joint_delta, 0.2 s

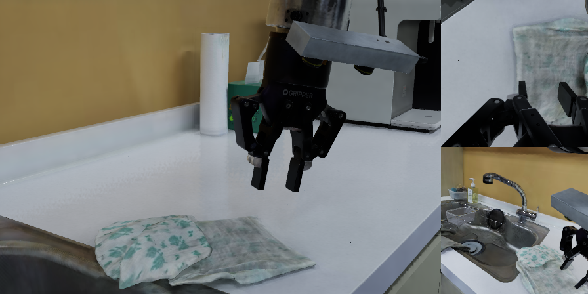R joints -12 -13 -23 -149 7 139 -8, 371 -222 86, 10 13 -99, 54 83 17, 41. Camera 56 334 281, 56 -79 -24, -81 -58 0

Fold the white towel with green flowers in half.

R499516487498518517478501
